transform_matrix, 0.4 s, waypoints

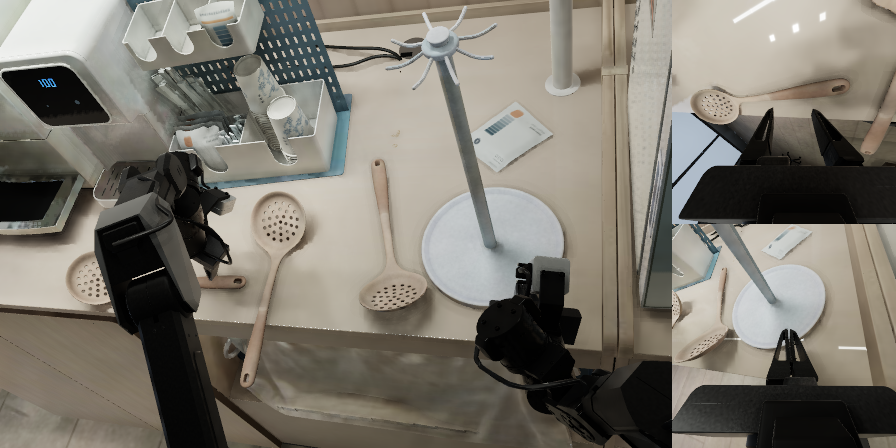R 416 86 53, 85 24 -46, 11 -95 -29, 0. L 415 594 59, -5 35 -93, -28 -90 -33, 47. Camera -5 4 871, 50 36 -79, 22 -93 -29
right matrix: 0.510 0.109 0.853 0.416 -0.201 -0.949 0.242 0.086 0.836 -0.295 -0.462 0.053; gripper: 0.000
left matrix: 0.957 -0.285 -0.049 0.415 -0.250 -0.902 0.353 0.594 -0.145 -0.326 -0.934 0.059; gripper: 0.047

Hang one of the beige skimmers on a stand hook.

right matrix: 0.510 0.109 0.853 0.416 -0.201 -0.950 0.241 0.087 0.836 -0.294 -0.463 0.056
left matrix: 0.444 -0.895 -0.036 0.416 -0.833 -0.428 0.351 0.588 -0.330 -0.126 -0.936 0.053; gripper: 0.048
